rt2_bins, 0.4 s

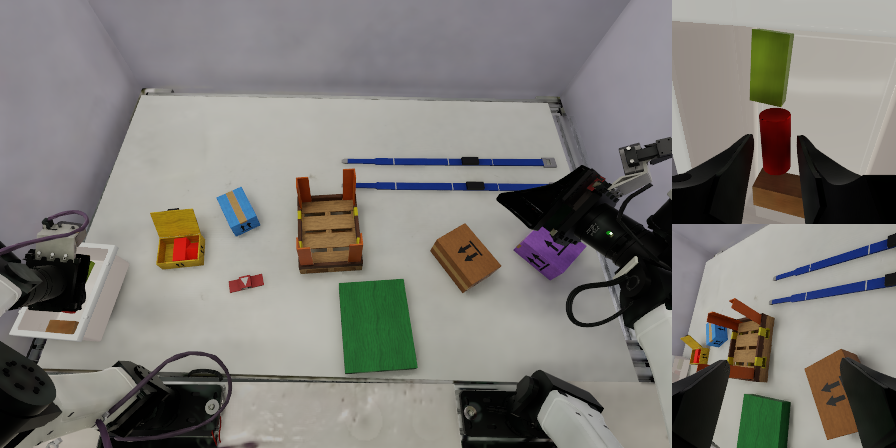R 300 -287 216, 83 47 -29, 18 -74 -65, 91. L 189 530 30, 40 24 -88, 0 -96 -26, 34. Camera 9 3 706, 45 1 -89, 2 -100 -1

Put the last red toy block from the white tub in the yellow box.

0 128 128 128 128 128 128 1 128 128 127 128 128 128 164
